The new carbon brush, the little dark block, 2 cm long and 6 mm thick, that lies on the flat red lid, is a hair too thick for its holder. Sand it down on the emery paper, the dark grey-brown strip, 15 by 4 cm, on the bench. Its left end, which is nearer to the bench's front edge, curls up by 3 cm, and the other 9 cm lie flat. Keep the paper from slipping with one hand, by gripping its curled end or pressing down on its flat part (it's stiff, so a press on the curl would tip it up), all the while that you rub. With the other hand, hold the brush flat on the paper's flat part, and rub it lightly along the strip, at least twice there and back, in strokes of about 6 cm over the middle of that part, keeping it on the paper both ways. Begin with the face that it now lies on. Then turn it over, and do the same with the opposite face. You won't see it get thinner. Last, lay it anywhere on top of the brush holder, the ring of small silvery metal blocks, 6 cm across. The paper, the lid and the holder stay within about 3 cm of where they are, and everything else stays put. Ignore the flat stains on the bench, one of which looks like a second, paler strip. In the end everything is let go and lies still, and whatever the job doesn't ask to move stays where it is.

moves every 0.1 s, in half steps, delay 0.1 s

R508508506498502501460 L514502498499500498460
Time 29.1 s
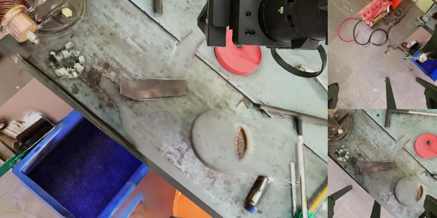C561 R554603325492589545599501516090 L419602310493588547599502512090

R514518513496504501460 L530504496501502496460
R527534526490508501467 L558506493502502491467
R537546538488510501487 L578508488503502487488
R530536536492508500493 L562502490503498489494
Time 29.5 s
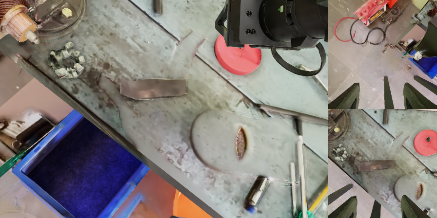C561 R556607327493591542599502513041 L425603310496588547600500508043

R530538538494506500500 L562502490505494488500
R535536539494508500500 L566504493505494486500
R542542543492510500500 L579508492504496484500
R545550546489510499500 L579504492506494484500
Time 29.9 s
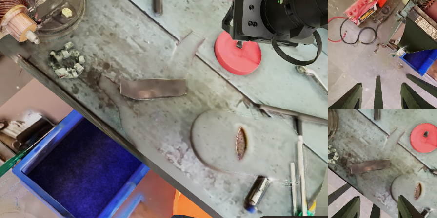C561 R562613332494593536600504507037 L437604308503588547600494505040

R544550549489510499500 L579504494506492484500
R543542547491510498500 L577504494506492484500
R546540548491510498500 L578504496506490484500
R548536550493512498500 L576504499506490482500
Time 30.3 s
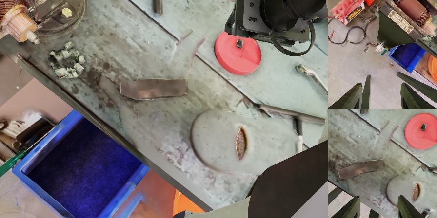C561 R568624338495596527600505501037 L452606306511587548599487502040

R546532550495512497500 L574504499506490484500
R546536550493512498500 L574504499506490482500
R548536550493514498500 L579506500508490482500
R547536548493514498500 L575506501508490482500
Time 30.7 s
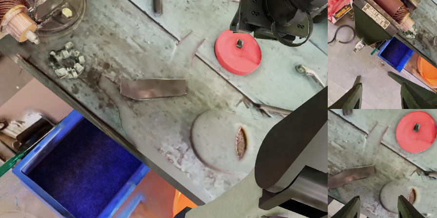C561 R575631344497598520600504495037 L465607304517586548598480501040

R547538546491514498500 L577510503508490482500
R547540546489514499500 L578512507508490482500
R546540544490516501500 L579516509508490482500
R545544540488516501500 L580524512507492480500
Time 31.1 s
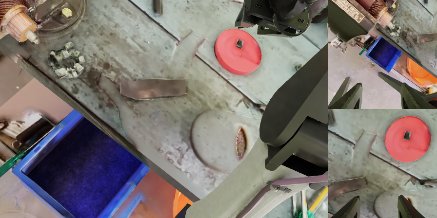C561 R581639352498599515599503489037 L478610302524584549596472500040

R546546535484516500500 L580528514507492480500
R543544532484516500500 L578528515507492480500
R541548529484516500500 L579532517509494477500
R537552522482516503500 L579536519509494477500
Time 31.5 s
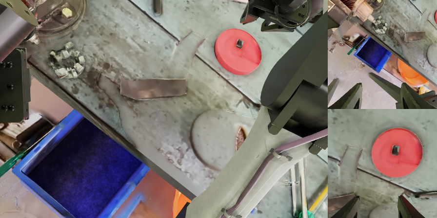C561 R588647360499600510598502482037 L491616301531581549594465499040

R534550518482514503500 L575538518509496477500
R528550513484512502500 L575540520510496475500
R522548505486510502500 L572546523510496475500
R516544500488510501500 L570544521510498475500
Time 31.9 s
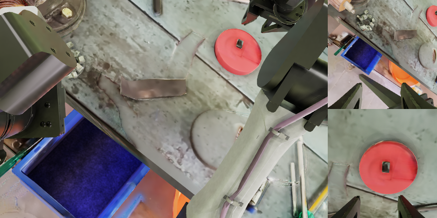C561 R594655365499600504597502477037 L501625301538578550590457499040

R512538497490508501500 L568546524510498475500
R510536497494506500500 L568548524511500472500
R508534498496504501500 L566548522511500472500
R505534497 L566550522511502470500
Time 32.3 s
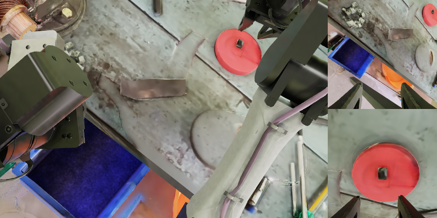C561 R595660365499600501597501475037 L508637303543574551587451498040

R505536495494504502500 L570548523510504468500
R505536495494504502500 L568544524510504468500
R505532495494504502500 L569544528509504471500
R502530491494502502500 L570542529511504470500
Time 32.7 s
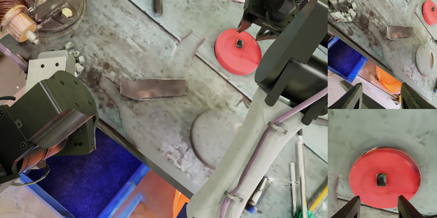C561 R595663366500600501597501474037 L515649306549570552583444497040

R502528491494502502500 L566538530511504470500
R501524489494502502500 L559538536510504475500
R504518491494502502500 L554528542509504477500
R502516491494502502500 L545516540509504479500
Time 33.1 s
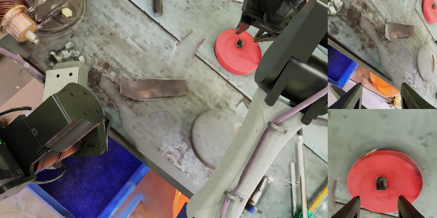C561 R595665366500600501597501474037 L522661309555566552578438495040

R502516491494502502500 L540504543508502482500
R502516491494502502500 L535490549510500483500
R502514491494502502500 L533486549509500485500
R502510491 L527488539508502490500
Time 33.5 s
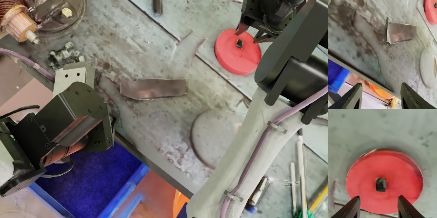C561 R596666366499600501597501474037 L526666313558563552576435495040

R500504494 L521492532506502492500
L517496527507502494500
L517498527507502494500
L517498527507502496500
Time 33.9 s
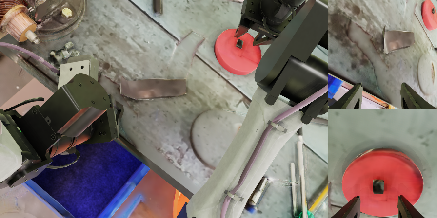C561 R596667365499600500596501473037 L528667317559561553574433495040

L514494523507502496500
L514492523507502496500
L513492526505502497500
L512494524505502497500
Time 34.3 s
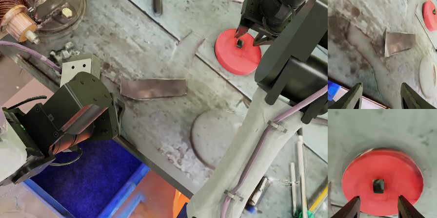C561 R596667365499600499596501473037 L529668318559561553574433495040

L511494518505502497500
L509494512505504497500
L509494510505504497500
L509494510505502497500
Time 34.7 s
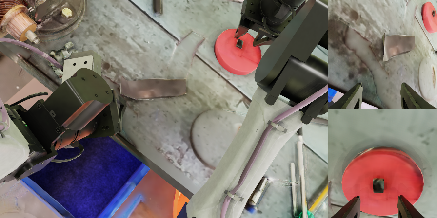C561 R596667365499600499596501473037 L529668320559561553574433494040

L507494513
L507494511
L504492509
L503494505
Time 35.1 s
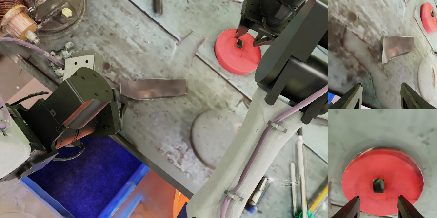C561 R596667365499600499596501473037 L530668321560560553573432493040

hold
hold
hold
hold
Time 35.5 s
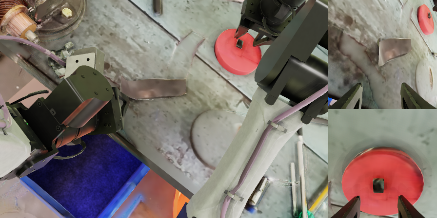C561 R596667365499600499596501473037 L530667321561558554573432492040

R501508502500502500495 L504504507
R501514502500504500495 L506506517
R501522504 L508510525
R502528506500506500500 L508512525499502502500
R502528506 L508512523
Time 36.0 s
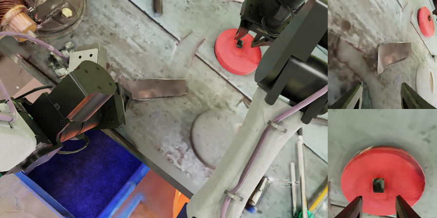C561 R596668365499600498596501472033 L532668324561558554572431492040

R502526506 L507512521
R501522504 L503512512
R503518505 L500514506
R503514505 L499516504
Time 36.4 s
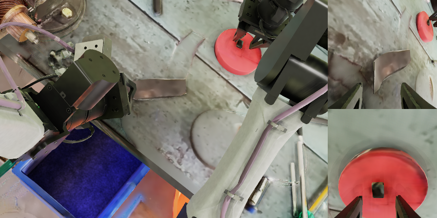C561 R596669365499600498596501470033 L533668328562557554572431491040

R501516504 L500516506
R501514502 L500516508
R501508502 L500516508
L500514506
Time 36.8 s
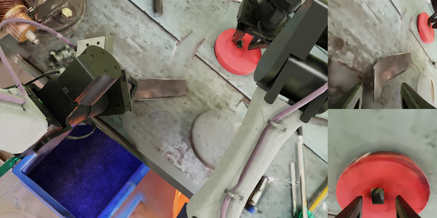C561 R596671365499600498595501470033 L534669331562557554572431491040

L499514502
L495514497
L495514495
L494512493
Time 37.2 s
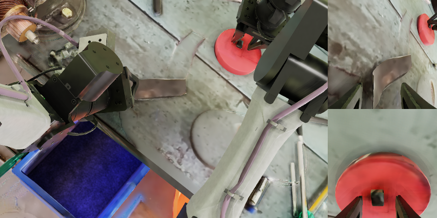C561 R596671365499600498595501470033 L535669332562557554572431491040

L494512493
L495512495
L495510495
L497508497
L498504499
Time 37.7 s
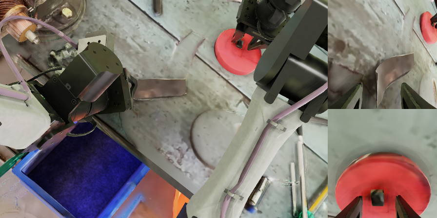C561 R596671365499600498595501470033 L534670331561559553573432492040

hold
hold
hold
hold
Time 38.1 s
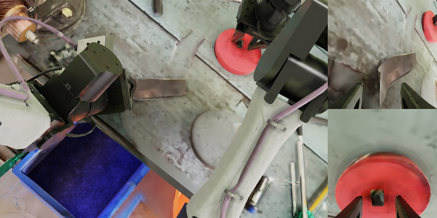C561 R596671365499600498595501470033 L534670331561560553573432492040

R501498502502500499467 L500500500502500499460
R501498502502500499467 L500500500502500499460
R500498500502500499488 L500500500499500498482
R500498500500500500489
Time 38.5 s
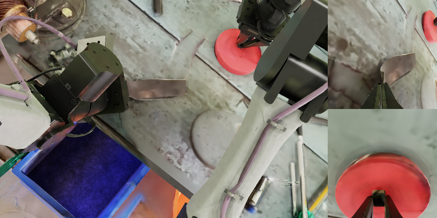C561 R596671365499600499595501470011 L534670331561560553573432492001

R499498498500500500489
R499498498500500500489
hold
R492484492500498500490
R484468486500496500490
R464464466500488500490
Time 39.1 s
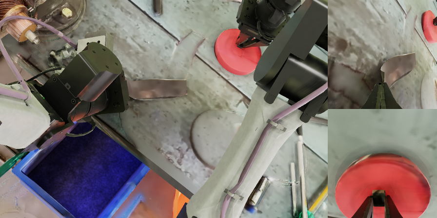C561 R596672365499600499595501470011 L534670331561559553573432492000

R446462450500480500490
R430458444504472499490
R447460470508474498490
R451464480512474497490
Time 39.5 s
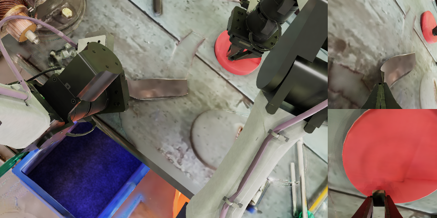C561 R588670355497600494597501476011 L534670331561559553573432492000

R453470479514472496490
R440474460510468497490
R452472475510474497490
R452472481514474496490
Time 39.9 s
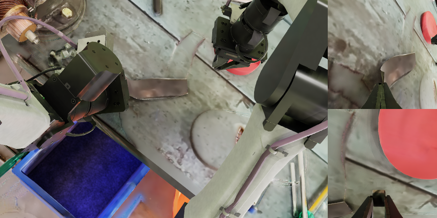C561 R579669347498600493599502488011 L534670331561559553573432492000

R450478476514472496490
R442482459510470497490
R452478473510474497490
R464488487514478498490
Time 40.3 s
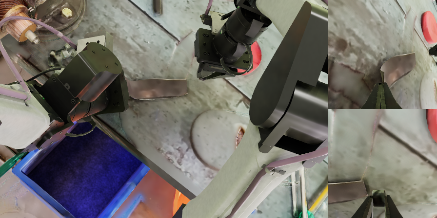C561 R571668340498600494600502500011 L534670331561559553573432492000

R473498492518484497490
R475504490516486498490
R474500496516488498490
R479494506518488497490
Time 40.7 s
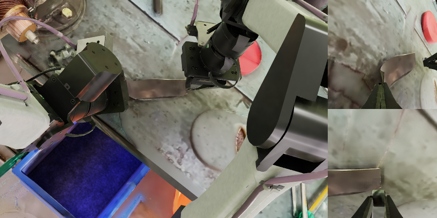C561 R566671335499600496600501506011 L534670331561559553573432492000

R487494512518490497490
R491496513515492496490
R493498514514494496490
R493500512512494497490
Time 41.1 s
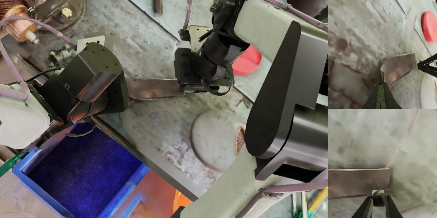C561 R564673334500600500600500509011 L534670331561559553573432492000

R493500512512494497490
R495496512510496497490
R497492511510496497490
R497488513508496498490
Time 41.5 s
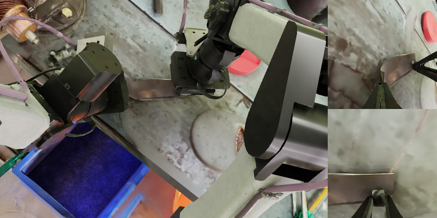C561 R564675334500600502600500510011 L534670331561559553573432492000

R496488509508496498490
R498486509508496498490
R496486509506496498490
R498486507506496498490
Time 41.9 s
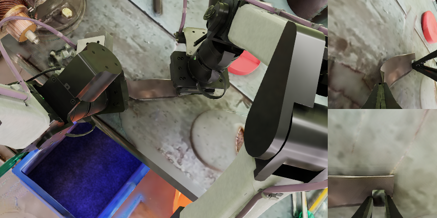C561 R564675334500600503600499510011 L534670331561559553573432492000

R498490507
R501492504
hold
hold
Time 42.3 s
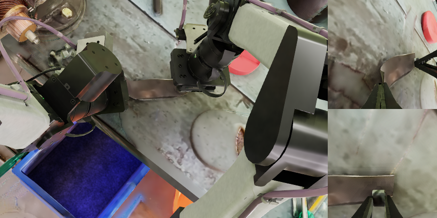C561 R563673335501600505599499511011 L534670331561559553573432492000

hold
hold
R500508500
R500516500
R500520500
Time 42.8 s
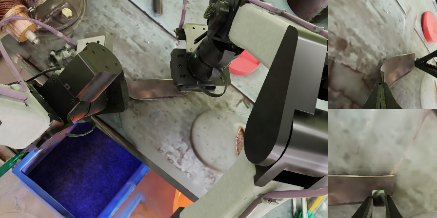C561 R563673336501600506599498512011 L534670331561559553573432492000

R499524498
R499524498
R499526498
R488524495495502505490
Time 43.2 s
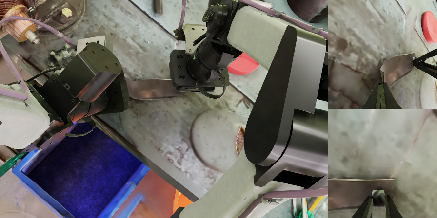C561 R563674336501600507599498512011 L534670331561559553573432492000

R477526490492502508490
R452530481488502516490
R429532475485502522490
R411534469485504521490
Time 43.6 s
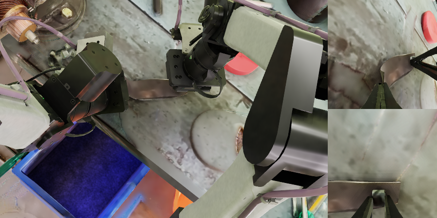C561 R560675336499600508599499513011 L534670331561559553573432492000

R404532465486506516490
R414532464487506514490
R426530463487506514490 L502498501
R465530468489508505490 L502496501
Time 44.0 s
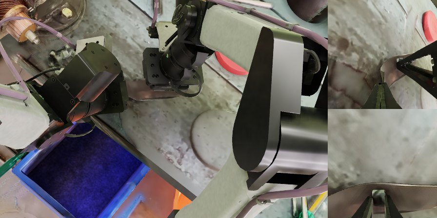C561 R550676335497600508599502515011 L534671331561559553573432493000

R493532473491508496490 L502498501
R528530482493506487490 L502496499
R559530489491506480490 L502496501
R562528490491506480490 L502496501
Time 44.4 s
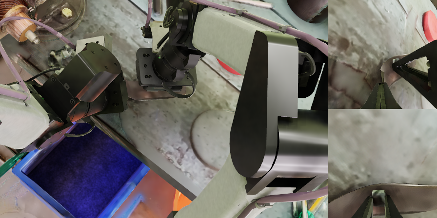C561 R548676335498600509599500514011 L534671331561559553573432493000

R583526495491506482490 L502496501
R608526501489506482490 L502496501
R603524500489504482490 L502496501
R586526496488502485490 L502496499
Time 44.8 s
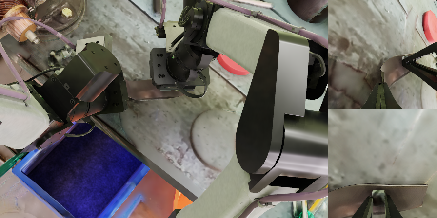C561 R557675337501599511599498511011 L534671331561559553573432493000

R564526492487498489490 L502496499
R528518489489498497490
R506512484489500505490
R465514476486500516490
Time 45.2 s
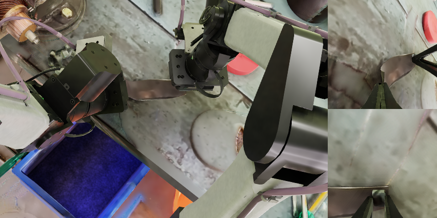C561 R564676338504599510599495512011 L534671331561559553573432493000

R434516470483500529490
R435516471483502529490
R415518468484502525490
R400518464487504522490
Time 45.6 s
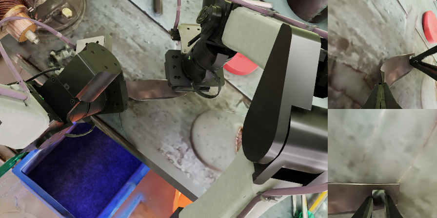C561 R561676336500600508599499513011 L534671331561559553573432493000

R404518465488504518490
R416520464488504518490
R434520468488508516490
R467522476491508506490
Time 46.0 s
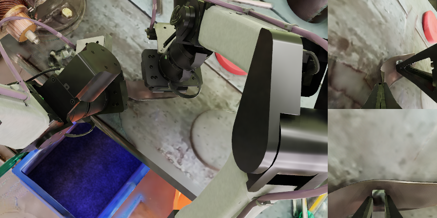C561 R550676334498600507599501515011 L534671331561559553573432493000

R491524480495508497490
R530524490495506487490
R559524497494506479490
R562524498493506479490
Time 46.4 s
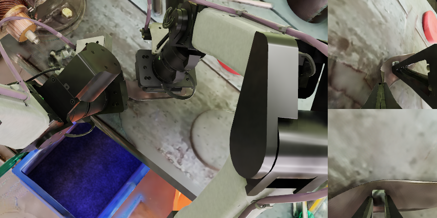C561 R548676334498600508599501514011 L534671331561559553573432493000

R586522505493506481490
R607524507494506483490
R595524506492504486490
R578526505491500488490
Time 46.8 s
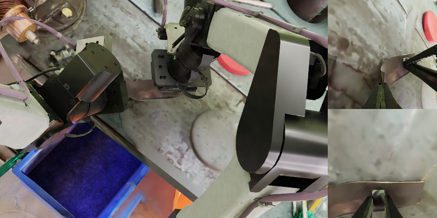C561 R558675336502600509599497511011 L534671331561559553573432493000

R559524503491496490490
R528518497491498498490
R506510490493500504490
R466512482488500518490
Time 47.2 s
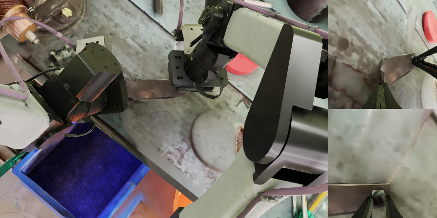C561 R564676337504600509599495512011 L534671331561559553573432493000

R436518475485500529490
R436518475485502529490
R416518472486502524490
R399520468487504522490
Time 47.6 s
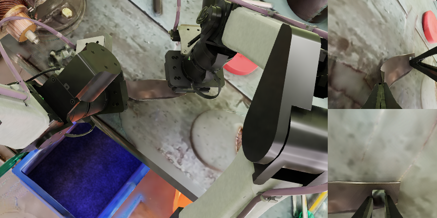C561 R561676336501600507599498513011 L534671331561559553573432493000

R403518467489504520490
R414520464489506520490
R431520466488508516490
R466522474491508506490
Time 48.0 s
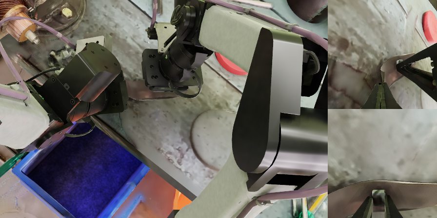C561 R550676335498600507599501515011 L534671331561559553573432493000

R491524480493506498490
R530524488495506487490
R561524497494506479490
R564522498494506479490
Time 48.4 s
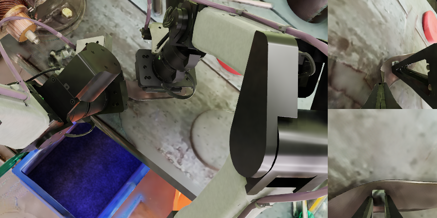C561 R548676334498600508599501514011 L534671331561559553573432493000

R588522504494506479490
R609522507493506481490
R601522507492504484490
R582524504491502488490
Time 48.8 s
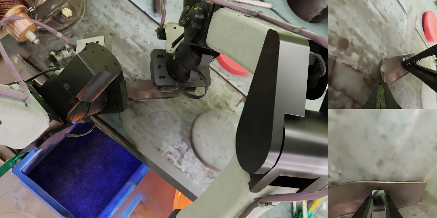C561 R557675336502600509599497511011 L534671331561559553573432493000

R561522503491498490490
R526516495491498498490
R501508489493500506490
R475512484489500513490
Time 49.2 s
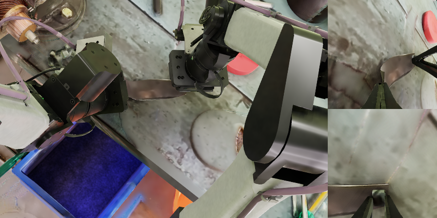C561 R564676337505600509599494511011 L534671331561559553573432493000

R460516479487500520490
R455516479487502522490
R449518480486502524490
R451518480488502524490
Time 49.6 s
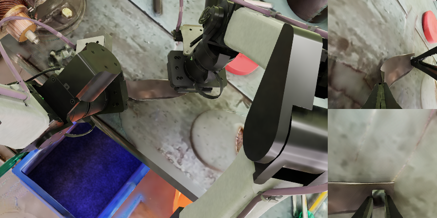C561 R563676336501600508599498512011 L534671331561559553573432493000

R454518481487502522490
R454518481488502518490
R454520481488502516490
R453520479489504513490
